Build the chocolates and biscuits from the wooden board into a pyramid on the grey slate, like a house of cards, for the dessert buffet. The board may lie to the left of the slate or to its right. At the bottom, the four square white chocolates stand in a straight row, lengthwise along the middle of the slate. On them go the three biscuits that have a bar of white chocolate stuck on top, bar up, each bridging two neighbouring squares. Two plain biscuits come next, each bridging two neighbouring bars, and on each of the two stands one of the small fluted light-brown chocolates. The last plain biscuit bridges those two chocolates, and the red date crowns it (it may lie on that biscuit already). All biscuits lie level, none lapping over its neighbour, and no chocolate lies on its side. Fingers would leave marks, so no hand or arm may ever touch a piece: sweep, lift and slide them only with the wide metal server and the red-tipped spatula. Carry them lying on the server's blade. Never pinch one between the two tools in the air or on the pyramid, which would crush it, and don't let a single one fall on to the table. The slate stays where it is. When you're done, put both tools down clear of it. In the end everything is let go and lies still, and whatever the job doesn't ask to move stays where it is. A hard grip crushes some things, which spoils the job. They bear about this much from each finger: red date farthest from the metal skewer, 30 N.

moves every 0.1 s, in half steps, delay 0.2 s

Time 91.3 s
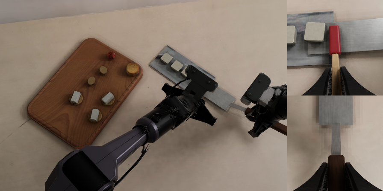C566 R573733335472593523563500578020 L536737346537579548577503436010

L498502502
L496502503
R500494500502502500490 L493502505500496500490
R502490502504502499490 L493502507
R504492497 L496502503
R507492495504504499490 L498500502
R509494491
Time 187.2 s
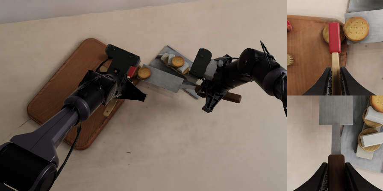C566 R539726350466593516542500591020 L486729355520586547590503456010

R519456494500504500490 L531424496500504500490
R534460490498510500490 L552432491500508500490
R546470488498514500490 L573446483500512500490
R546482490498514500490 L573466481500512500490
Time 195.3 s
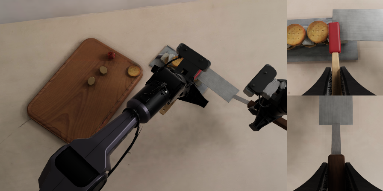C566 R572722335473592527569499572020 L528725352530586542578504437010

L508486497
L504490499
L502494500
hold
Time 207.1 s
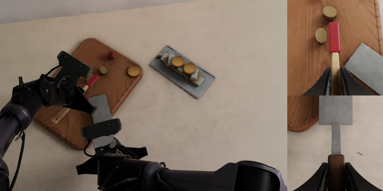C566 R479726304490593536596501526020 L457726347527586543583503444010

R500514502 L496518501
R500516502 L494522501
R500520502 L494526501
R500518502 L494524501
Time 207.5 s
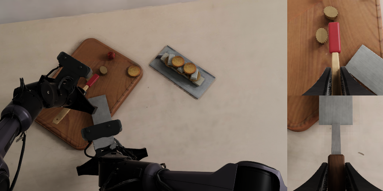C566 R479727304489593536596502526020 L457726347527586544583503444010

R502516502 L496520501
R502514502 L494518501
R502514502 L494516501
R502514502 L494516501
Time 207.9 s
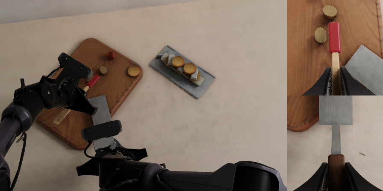C566 R479727304488593536596502526020 L458727347527586544582503443010

R502512502 L494516501
R502510500 L496514499
R502506500 L496508499
hold
hold
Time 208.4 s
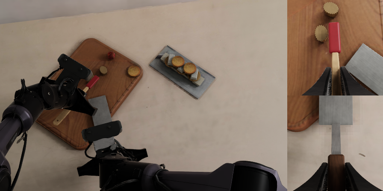C566 R479729304489592537596501527020 L457729347526586544583503444010

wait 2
L500502500
L500504500
L500506500
L500508498
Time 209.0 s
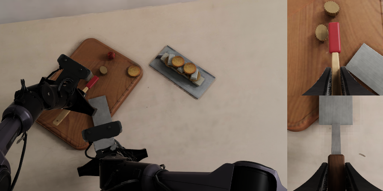C566 R479729304489592537596501527020 L457729347526586544583503444010

L500508498
L500508500
L500508500
L500506500
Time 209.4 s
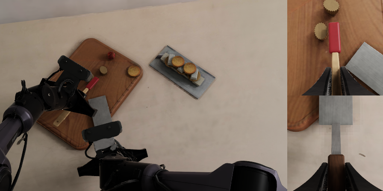C566 R479729304489592537596501527020 L457730347526586544583503444010

hold
hold
hold
hold
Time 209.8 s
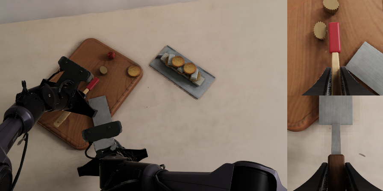C566 R479729304489592537596501527020 L457731347526586544583503444010

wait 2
L500498502
L497496506
L493496507
L490494511500498500490
L488494513
L488494513500496500490
L491494509
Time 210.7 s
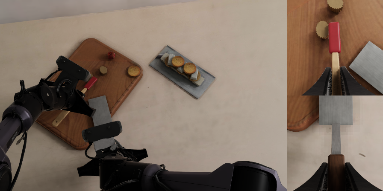C566 R479729304489592537596501527020 L455731348526586544584503445010

L495496507
L497496504
L499496504
L502496502
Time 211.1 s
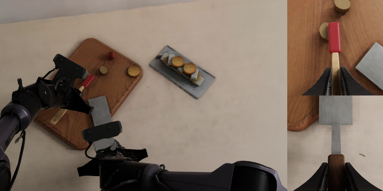C566 R479729304489592537596501527020 L454731349525586545584504447010

L502496502
R500498500 L506492499
R500496500 L509492495
R500492500 L509484495500502500490
R502490500 L508478497
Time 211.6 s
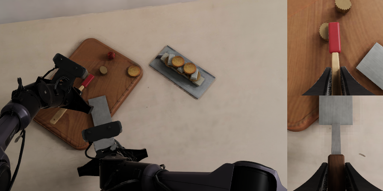C566 R479729304489592537596501527020 L453731349524586545585503447010

R502488500 L508472497
R500488502 L508474501
R498486502 L508472501
R500484502 L508470501
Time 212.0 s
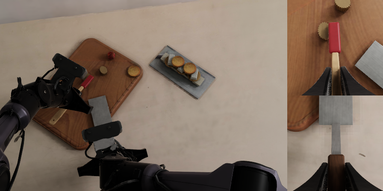C566 R479729304489592537596501527020 L453730349524587544585503447010

R498482500 L508468501
R498480500 L508470501
R498482500 L508476501
R496482501 L508482501
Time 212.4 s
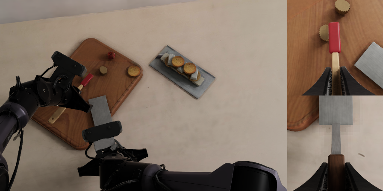C566 R480729304489592537596500527020 L453727349524587544585503447010

R496484501 L508484501
R496484499 L508486501
R496486499 L508486501
R498488500 L508488503
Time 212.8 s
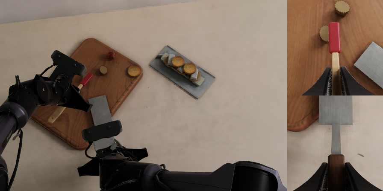C566 R479728304489592537596500527020 L453726349524587544585503447010

R498492500 L506492501
L502496500
hold
hold
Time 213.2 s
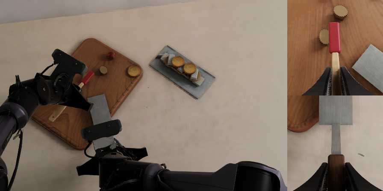C566 R479726304488592537596501527020 L454725349525586545584504446010

hold
R500500502 L498500502500504500490
L496500503
R499500510500498498490 L487500510500514502490
R498498518 L478502517498522502490
R497498526500496498490 L469506524496532501490
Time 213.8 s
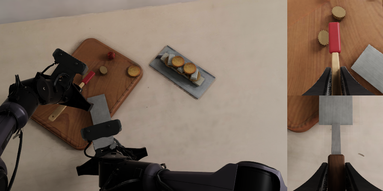C566 R479726304488592537596501528020 L455724349526586544582504443010

R498502532500496498490 L462510525496538501490
R499508534500494498490 L462512527496542503490
R499510534500494498490 L464512527496542503490
R499510534499494496490 L466510530494542503490
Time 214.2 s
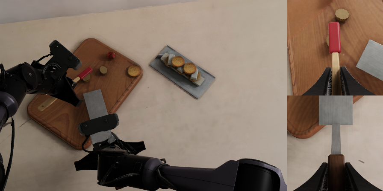C566 R478724308487592537595501530020 L449723354533587538569505428010

R496508534498494498490 L468510528494542501490
R494508531500494500490 L470512526494542501490
R496508530 L473516523494538503490
R497510524500496500490 L480518513494528501490
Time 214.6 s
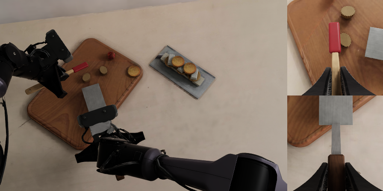C566 R477724312487592536594500533020 L445723361538587530553506415010

R496510518 L483522506494520501490
R496512516 L485524504496516501490
R494516511 L490528501496510501490
R495522509 L496530497496506499490
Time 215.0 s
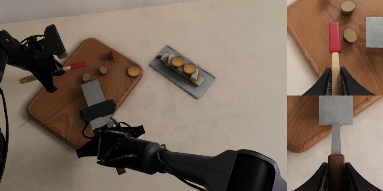C566 R478724315487592536594499535020 L442724364542588522538505408010

R495524505 L499530496
R495520505 L499524496
R497522506 L501524496
R501524506 L503526494
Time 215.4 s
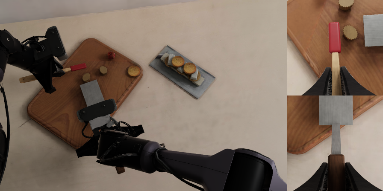C566 R477726316486592536593500536020 L442726364542588520535505406010

R501522506 L503526494
R503518504 L501522496
R503516504 L500520498
R503516506 L500518498
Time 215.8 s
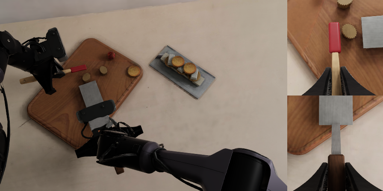C566 R476727316486592535593501536020 L442727364542589520535505406010

R503516506 L500518498
R503514506 L500516498
R505512505 L500514498
R503508504 L498510498
R502504502
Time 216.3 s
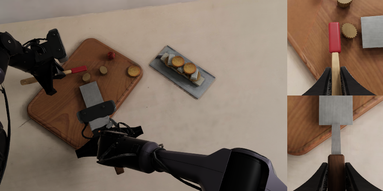C566 R477728316486593535593501535020 L442729364542589519535504406010

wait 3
R500500502 L498502500
R497500504 L498506500
R497504506 L496512499
R495506507 L496518499500498500490
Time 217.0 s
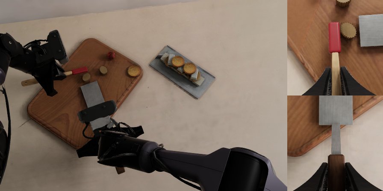C566 R477729316486592536594500535020 L443730363543588519535503406010

R493504507 L494520499
R491504507 L494520501
R493504505 L494516501
R494504503 L496512501
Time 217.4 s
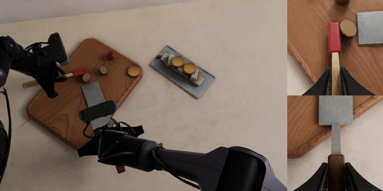C566 R477730317487593535594500535020 L442733363543588519535503406010

R496504501 L496506501
L496502501
L496502499
L496502499
